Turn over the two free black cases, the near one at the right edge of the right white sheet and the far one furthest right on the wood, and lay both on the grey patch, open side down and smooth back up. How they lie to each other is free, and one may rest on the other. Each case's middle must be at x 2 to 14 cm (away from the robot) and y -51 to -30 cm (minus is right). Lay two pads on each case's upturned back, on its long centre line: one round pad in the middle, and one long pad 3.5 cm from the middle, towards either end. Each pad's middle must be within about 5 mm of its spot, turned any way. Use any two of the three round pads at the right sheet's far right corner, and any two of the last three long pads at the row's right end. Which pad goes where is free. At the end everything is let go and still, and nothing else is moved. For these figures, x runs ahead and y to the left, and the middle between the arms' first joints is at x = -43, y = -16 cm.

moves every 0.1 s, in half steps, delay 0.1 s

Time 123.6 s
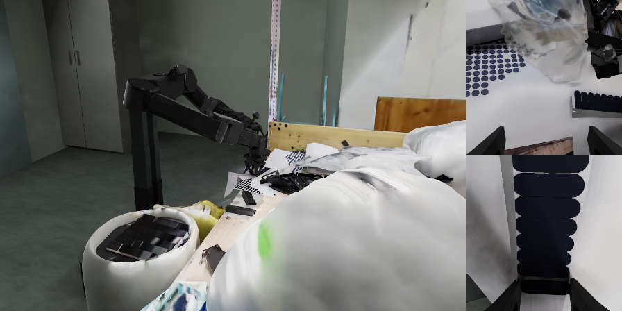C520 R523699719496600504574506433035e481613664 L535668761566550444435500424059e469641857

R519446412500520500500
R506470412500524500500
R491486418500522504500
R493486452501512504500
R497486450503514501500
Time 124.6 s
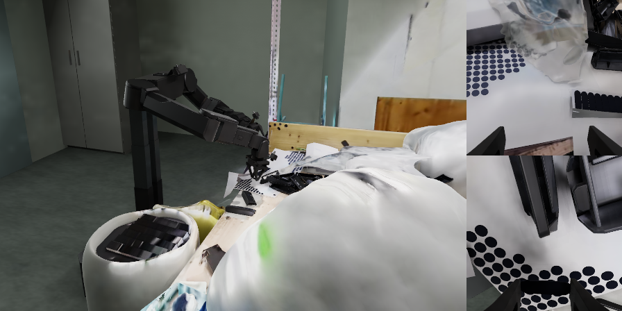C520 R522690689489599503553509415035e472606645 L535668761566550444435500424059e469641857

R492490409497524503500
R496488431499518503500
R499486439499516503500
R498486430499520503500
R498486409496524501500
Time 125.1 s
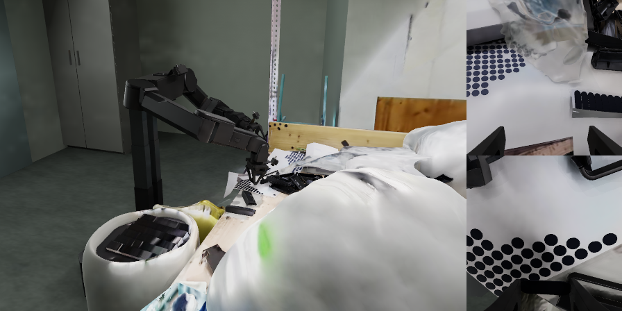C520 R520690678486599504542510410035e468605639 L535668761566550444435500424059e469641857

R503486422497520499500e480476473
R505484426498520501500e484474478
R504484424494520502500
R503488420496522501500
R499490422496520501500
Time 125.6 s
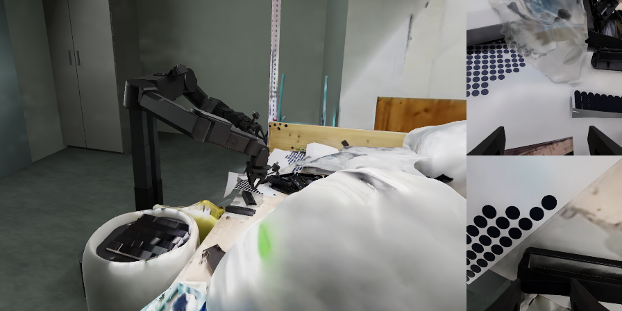C520 R518690663483598505528510405035e464602634 L535668761566550444435500424059e469641857

R501490446497514499500
R501498461499510498500
R498504467500506500500e496490495
R496506461500508500500e496490495
R499504456496508500500
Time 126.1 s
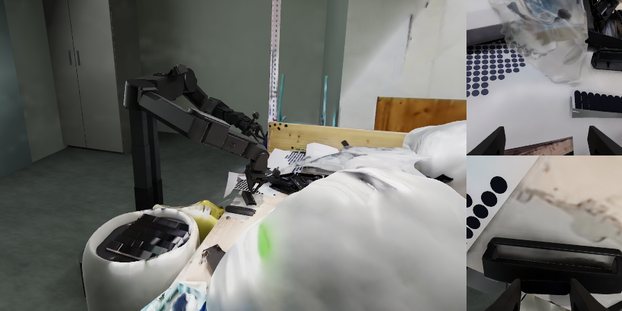C520 R516692656480598506522510403035e463602632 L535668761566550444435500424059e469641857

R507494466499506496500
R507496466499506496500
R502498465497506497500
R500502464497508499500
R500500470499506498500
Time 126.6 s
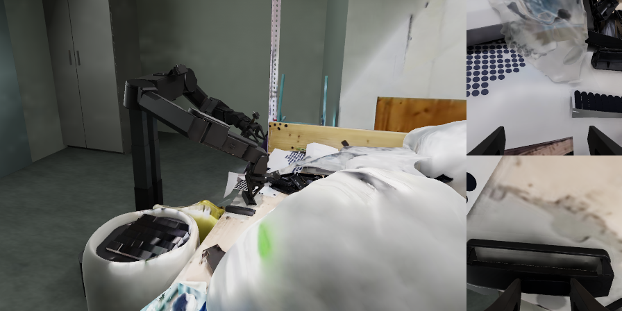C520 R516693653481598505520509403035e463602632 L535668761566550444435500424059e469641857

R500498472499506498500
R498498477
R497498480
R497498480
R497498480
R498498482
R498498482
R498498482
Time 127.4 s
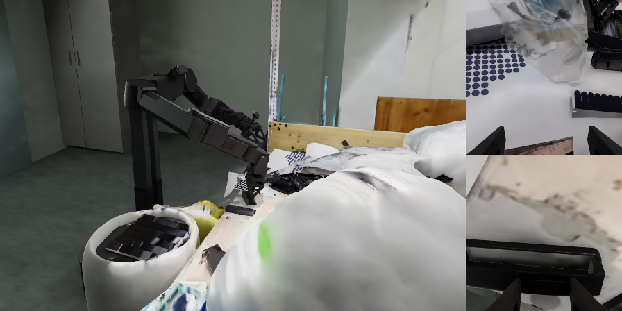C520 R516693651482598505520509402035e462602631 L535668761566550444435500424059e469641857

R499498485
R502498493
hold
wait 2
R500502494
R498504488
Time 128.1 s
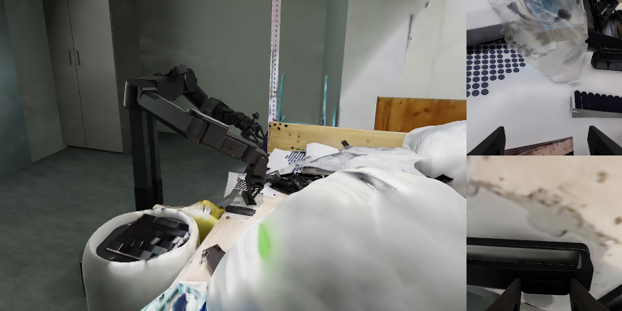C520 R516693649482598505518509402035e461602631 L535668761566550444435500424059e469641857

R498506484
R497506486
R499504492
hold
hold
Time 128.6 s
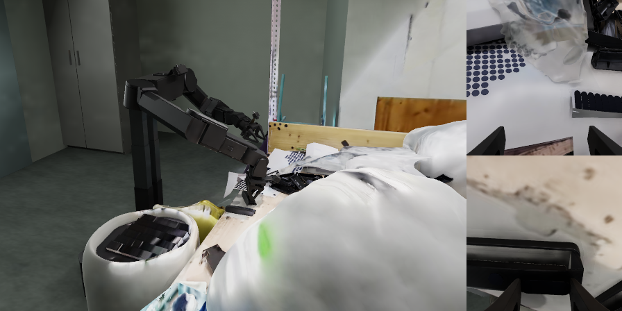C520 R516694647482598506518509402035e461602630 L535668761566550444435500424059e469641857

hold
hold
R500502500500500500514
R500500500500500500510
R500500500500500500506
hold
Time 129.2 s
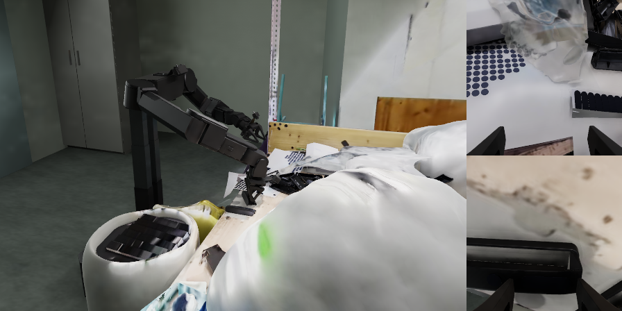C520 R516694647482598506518509402045e461602630 L535668761566550444435500424059e469641857

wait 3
R500498500
R503466497499500496500
R507436491499500492500
R485424488500500477500
R464428494501498461500
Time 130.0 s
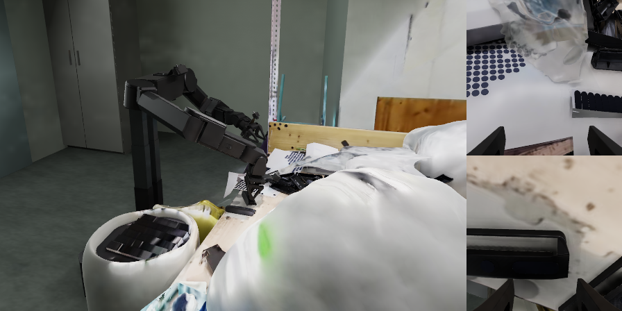C520 R516690643486599504515506401045e457599627 L535668761566550444435500424059e469641857

R431442509505494462500
R427446516505494462500
R441444524504492464500
R449444523503492469500
R472464523504492482500
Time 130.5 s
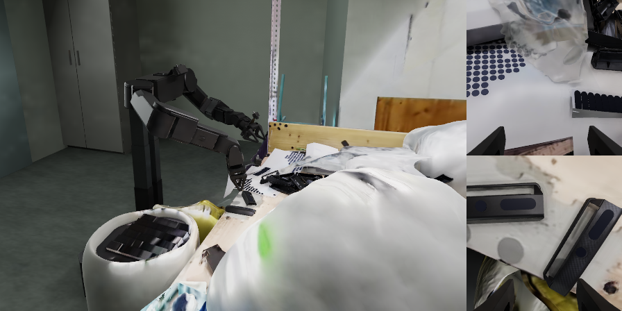C520 R503678638519598502514500401045e434591611 L535668761566550444435500424059e469641857

R490478525504494494500
R507484519
R508486521501494497500
R508486521501494497500
R508486521501496497500
R508486521
R508486521501494497500
R508486523501494497500
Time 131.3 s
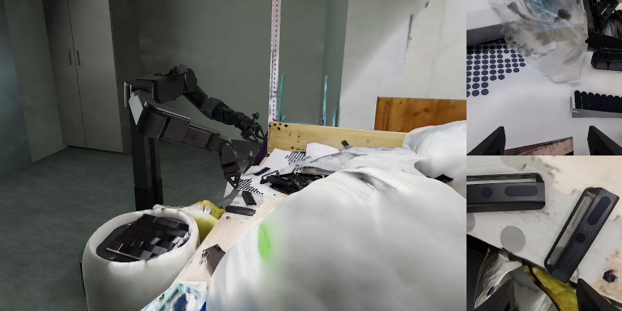C520 R499676638523597503514500401045e427590609 L535668761566550444435500424059e469641857

R508486521501494497500
R508486521503494497500e500502500
R508486521501494497500
R507488519
R499498520
R498498518
R499496520
R499496520
R501496519
R499496520
R500496517
R501496519
R500498517
R500496517
R500496517
R500496517
R500496517
R500496517
R502496516
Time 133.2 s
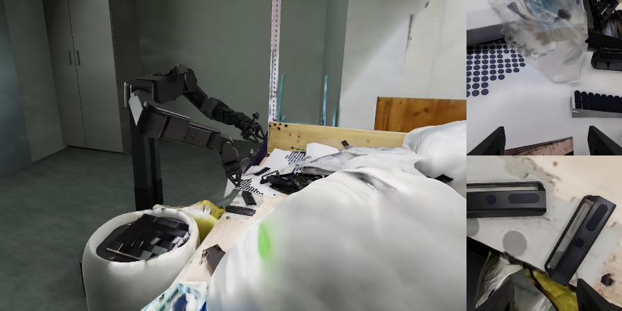C520 R501675639525597503515500401045e427590608 L535668761566550444435500424059e469641857

R502498512
R503498509
R503498508
R503498508
R503498508
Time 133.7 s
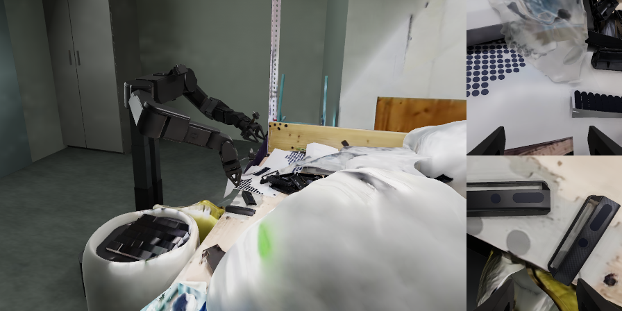C520 R500674640525597504516500401045e427590608 L535668761566550444435500424059e469641857

R503498508
R503498508
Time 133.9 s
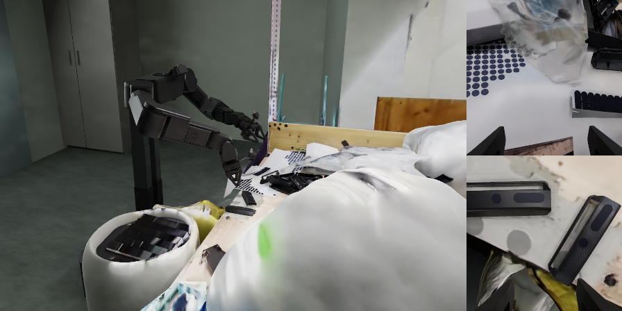C520 R500674640525597504516500401045e427590608 L535668761566550444435500424059e469641857

done
